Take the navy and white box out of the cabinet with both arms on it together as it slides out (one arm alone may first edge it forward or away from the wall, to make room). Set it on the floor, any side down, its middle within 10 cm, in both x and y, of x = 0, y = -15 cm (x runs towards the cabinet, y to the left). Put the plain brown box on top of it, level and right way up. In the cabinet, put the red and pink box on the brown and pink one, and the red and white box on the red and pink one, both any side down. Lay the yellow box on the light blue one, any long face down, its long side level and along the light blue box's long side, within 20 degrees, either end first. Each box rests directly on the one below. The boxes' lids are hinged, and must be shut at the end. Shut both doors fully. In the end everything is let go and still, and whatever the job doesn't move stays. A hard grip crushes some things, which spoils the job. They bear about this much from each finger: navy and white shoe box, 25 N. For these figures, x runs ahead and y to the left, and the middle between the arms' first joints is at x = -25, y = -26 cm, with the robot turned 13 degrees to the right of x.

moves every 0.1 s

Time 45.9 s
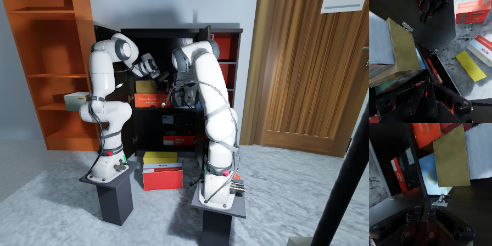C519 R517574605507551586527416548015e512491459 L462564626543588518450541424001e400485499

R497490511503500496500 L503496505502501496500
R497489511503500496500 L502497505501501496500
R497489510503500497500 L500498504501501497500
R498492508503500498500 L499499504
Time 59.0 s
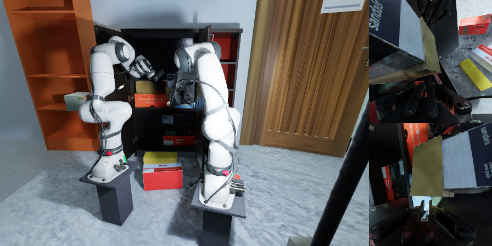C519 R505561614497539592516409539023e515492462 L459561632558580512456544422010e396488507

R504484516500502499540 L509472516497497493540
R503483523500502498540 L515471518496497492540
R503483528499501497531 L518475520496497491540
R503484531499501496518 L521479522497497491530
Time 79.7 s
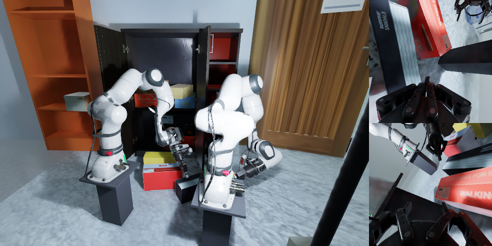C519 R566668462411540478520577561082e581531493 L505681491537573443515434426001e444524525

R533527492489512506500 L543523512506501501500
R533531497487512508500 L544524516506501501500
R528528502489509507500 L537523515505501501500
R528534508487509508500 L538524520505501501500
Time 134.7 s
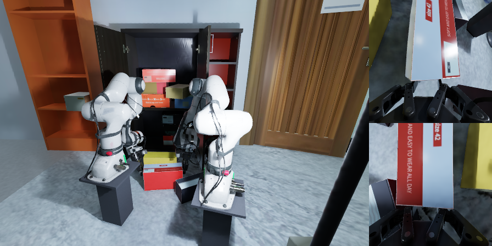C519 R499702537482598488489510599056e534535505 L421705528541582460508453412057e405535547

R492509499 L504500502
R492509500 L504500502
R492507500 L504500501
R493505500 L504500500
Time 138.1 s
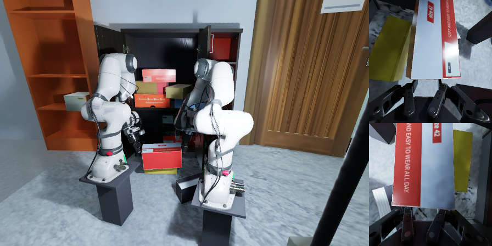C519 R496665550477597504490494599056e540508490 L419667543544587477509470405057e400498522

R463442491503501504500 L538437497498503492500
R463436492504501504500 L537431498499504492500
R462432492505501504500e498461456 L536427498500504493500
R462444490503501504500e497468463 L536439494498504493500
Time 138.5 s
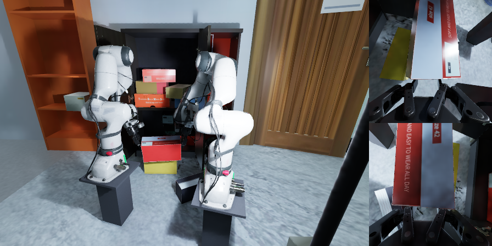C519 R495651554476596510491488599056e541500483 L418653547544588481508476403057e398489509

R463438491504500504500 L536433495499503493500
R463434493505500504500 L535428495500503494500
R460427495506500505500 L533420497502504494500
R461441491504500504500 L534433493500503494500
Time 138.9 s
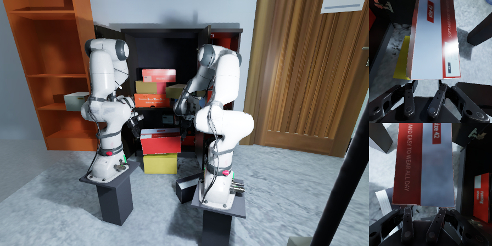C519 R494636558474595515493482598056e543493473 L417639552544589486507482402057e397483494

R460439491505500504500 L533430491500503494500
R458437490505499505500 L531429490501503495500
R456431492506499506500 L529424493502503496500
R458444490504499505500 L532438489500503495500
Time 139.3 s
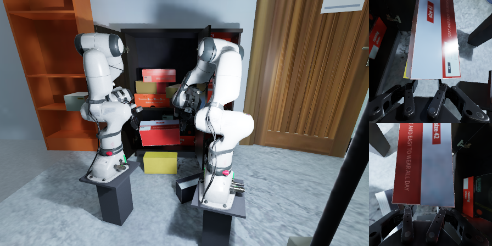C519 R493621560472594522494476597056e541487463 L415623556544590492506489401057e395480477

R457442490505499504500 L532435488500502495500
R455440489505499505500 L531434488501502496500
R452433491506498506500 L529427490502502497500
R454445489504498506500 L531441488500502497500
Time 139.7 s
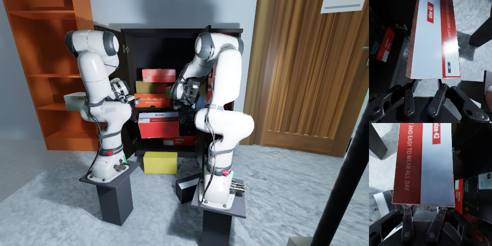C519 R492606562471592528495470595056e537483452 L414608558543590498505495400057e395480462

R453440490505498506500 L531437489501502497500
R451436492505497507500 L530434491502502497500
R452448491504497507500 L531447491500502497500
R449441493504497507500 L530441492501502497500
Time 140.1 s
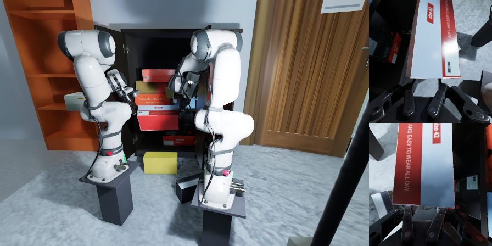C519 R491593564471590533495464593056e532481441 L413594560543590504505502400057e396482449

R448436494506496508500 L529437494502502497500
R448446493504496508500 L530448493501502497500
R448439494505495508500 L530442494502502497500
R448433496506494508500 L531438495503502497500
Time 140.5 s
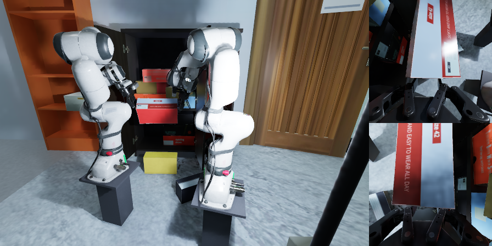C519 R489581566471587539495458591056e529480434 L411581562542590510506508401057e397484441

R449444493505494509500 L532449494501502497500
R448438495506494509500 L532443496503502497500
R447433496507493509500 L533439497504502497500
R448444494505493509500 L534450495502502496500
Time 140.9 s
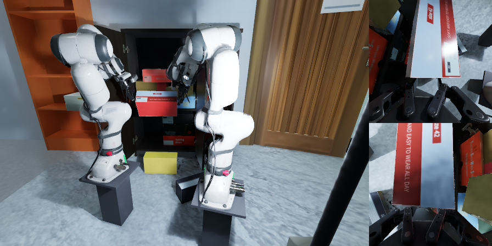C519 R489570570471585545495452588056e527480430 L411569565541590516506515401057e398486436

R447437495506493509500 L534444496503502496500
R448452490504493509500 L534459493501502496500
R447443494506492509500 L535451496502502496500e485507486
R447435496507492509500 L535444498504502496500e484507486
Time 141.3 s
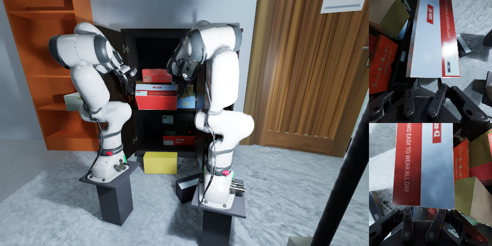C519 R488557574470581551495446584056e526480427 L410556568540588524507523403057e398488433

R448443494506492509500 L536452496502502495500
R449437496507491509500 L538446498504502494500
R449433497508491509500 L539441500505502494500
R449444494506491508500 L539452497503503494500
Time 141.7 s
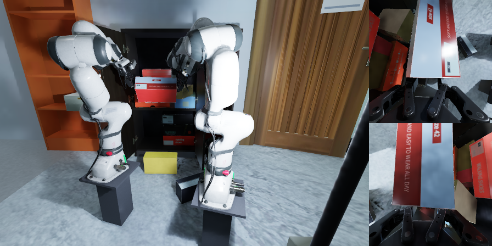C519 R487544579468576557494439579056e527480426 L409542572539586532508531405057e398489431

R449438496507491508500 L541447499504503494500
R450434498508490508500 L542443501505503493500
R450445494506491508500 L542454498503503493500
R451440497508490508500 L543448501504503493500
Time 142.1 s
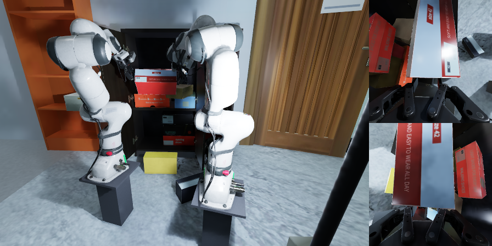C519 R487531583467571562494433574056e527480426 L409529575539584539509539408057e398489430

R451436501509490507500 L544444504505503493500
R450447497507490507500 L544454501504503493500
R450442503509490507500 L544450506505503493500e478498504
R450440509510489507500 L545447511507503493500e478496507
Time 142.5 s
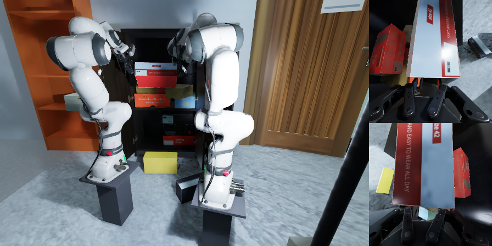C519 R488518587466565568493426567056e528480427 L410517579538580546510546412057e398489430

R449434518512489507500 L546441520509503493500
R448447512509489507500 L544453515506503493500
R447448516509489507500 L544453521506504493500
R447447522510490506500 L544454529507504494500
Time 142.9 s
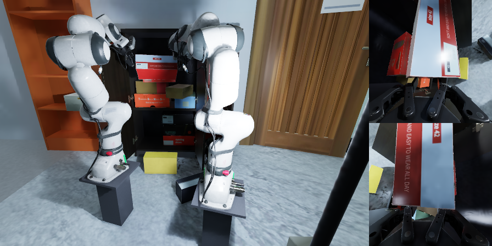C519 R488507594464558573493421560056e529480431 L410505583537575555511555417057e397489431

R447441530513490506500 L544449538509504495500
R447453521510490506500 L543461531506504495500
R446456526511491506500 L543463537507504496500
R446456531512491506500 L543463544509504497500
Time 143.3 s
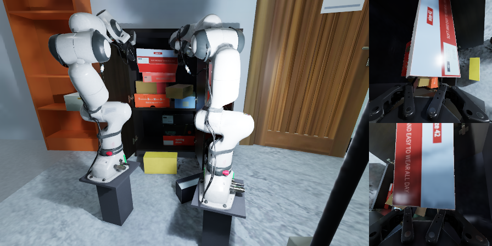C519 R488494606463548579493413550056e533481441 L411493593535568564512564424057e396486437

R445457535514492506500 L542465550510504498500
R445461536513492506500 L542468553510505498500
R445467532511492506500 L542473549508505498500
R444472531511493505500 L541478549508505499500
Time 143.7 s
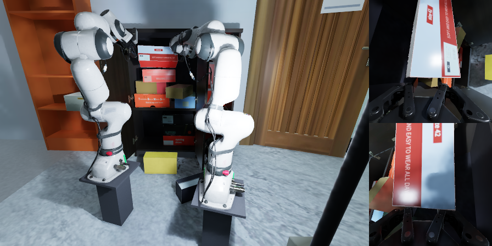C519 R488488618463539584494408540056e538483453 L410487605532562571511572432057e396483444

R444475532511493505500 L541481550508505499500
R445477529511494505500 L542483548507505499500
R445481530511494504500 L542486549507505499500
R446482531511495504500 L543488551508505499500
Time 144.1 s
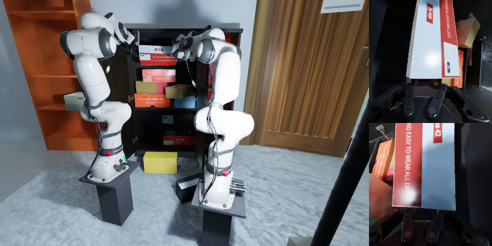C519 R486485632464529589497405529056e540490467 L409484620529557577509579439057e396481454

R446483528511495504500 L543490549507505499500
R446486530511495503500 L543493551508504499500
R447488531511495503500 L544494552508504499500
R448488526511495503500 L545494547507505499500
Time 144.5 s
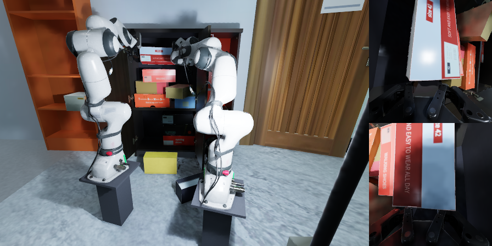C519 R485486645465521591498402521056e538498480 L407485633524551582507584446057e396479464

R448492526511495503500 L545498546507505498500
R448495526511495502500 L545501546507505498500
R449499522510495502500 L546506542507505498500
R449503518509496502500 L547509538506506498500
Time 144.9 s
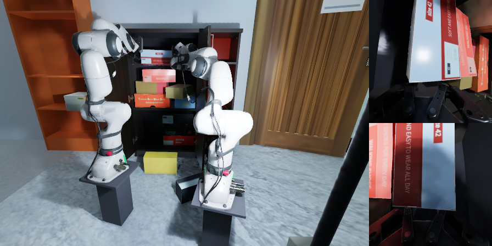C519 R484490656466514593500401515056e534509491 L406489645522546586506587452057e396479473

R450505511508495501500 L548511530505506497500
R451505504508495501500 L548512524503506497500
R451506497506495500500 L548514516502507496500
R451509492504494499500 L549517510500507496500
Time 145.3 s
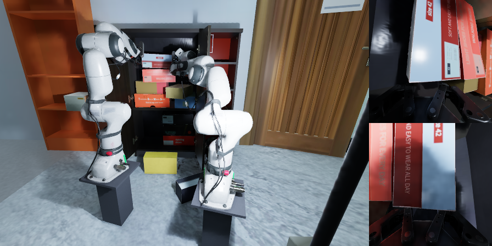C519 R484497662467510594501401511056e532518497 L406495651521544587504589454057e396480479

R457505490502495498500 L541514506499506497500
R463501490501496498500 L534510503499504497500
R471497490501496498500 L525505500499503498500
R478496491501497498500 L518503499500503498500
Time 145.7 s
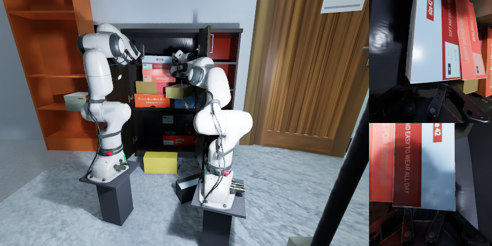C519 R484499663468509594501401510056e532520498 L406498653521544587505589454057e396480481

R483496493501497498500 L513502499500502498500
R488496494501498498500 L509502499
R491496495 L506501499500501499500
R494496495 L503500499
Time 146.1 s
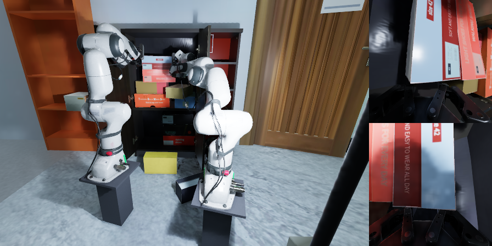C519 R484499663467509594501400510056e532520498 L405499653521544587506589454057e396480481

R498496496 L501499499500500500500
R501496497501499497500 L498499499
R503496497501500497500 L495498500501500501500
R506495498501500496500 L493498500
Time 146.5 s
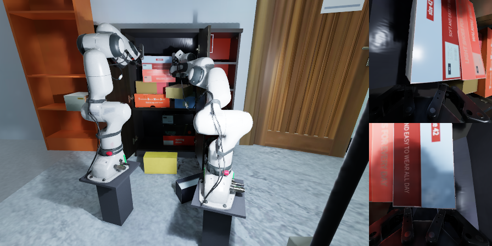C519 R484499663467509594502401510056e532520498 L405499653522544587506589454057e396480481

R505495498501500496500 L493498500
R505495498501500496500 L493498500
R505495498501500496500 L493498500
R505495498501500496500 L493498500
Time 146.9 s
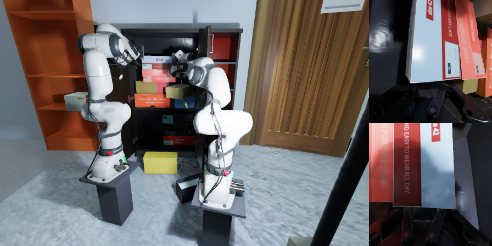C519 R484499663467509594502401510056e532520498 L405499653522544587505589454057e396480481

R505495498501500496500 L494498500
R505495498501500497500 L495498499
R504496497 L498498499
R502496497
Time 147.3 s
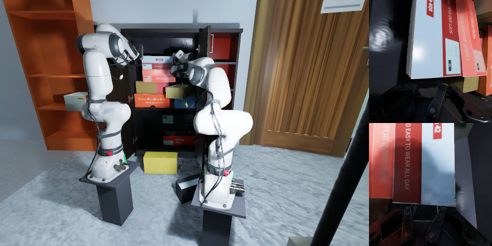C519 R485498663467509594499400509056e532520498 L403498653521543588505589455057e396480481

R500497497
R499499497
R499501498
R499503499
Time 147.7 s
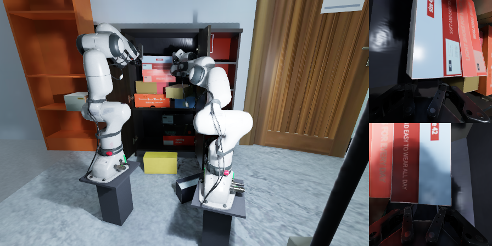C519 R485497662467508594499400508056e532519497 L403498653521543588505589455057e396480481

R500503499
R501502500
hold
hold
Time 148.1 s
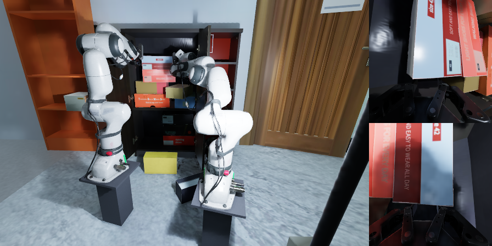C519 R485498662467509594499400509056e533519497 L403498653521543588505589455057e396480481

hold
hold
hold
R502501485498500501500 L500496489499499499531
R505501470496500502500 L500490478498499498531
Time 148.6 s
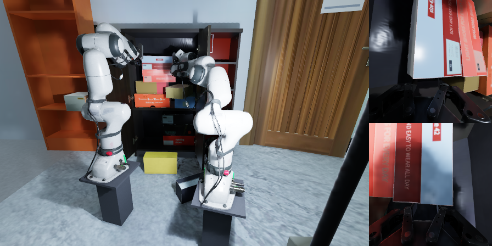C519 R485498661467509594499400509056e534517496 L403497652521543588505589455066e396480480

R506502463495499502500 L500488472498498497529
R502506454491498504500 L506487470496498494515
R496512450487498505500 L512489472494498491500
R492516448485498506500 L517491476493497490500
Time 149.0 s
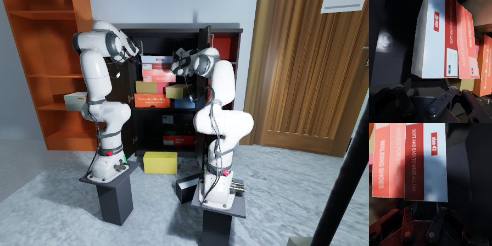C519 R485498651464514592502401516056e538505487 L406492645523543587511588454088e395479473

R486521449483498506500 L522492483493496489500
R482524451481498506500 L525494488492495489500
R483522458482498506500 L523496493492496489500
R481521462481498506500 L525496497492496489500
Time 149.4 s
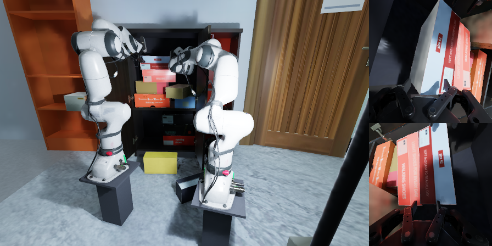C519 R478505637460528587505405532056e540495476 L415490641526546585522583449088e396479470

R481519465481498507500 L526494501491495488500
R485515472483499506500 L523493504492495490500
R484513473482500506500 L525492506492495489500
R483513472481501506500 L527492509491494488500
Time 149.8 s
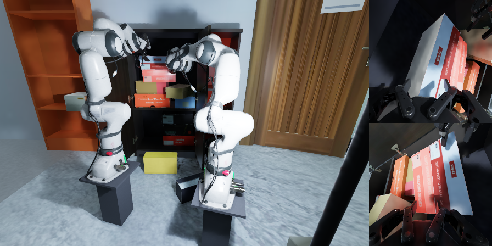C519 R470512627456542579507413549056e539491470 L424488639528549583533576444088e398479470

R485509477484501506500 L523494511492494490500
R484509474483502507500 L526494513491493489500
R482510472481503507500 L529494514490491488500
R486507478484503506500 L523495514491492490500
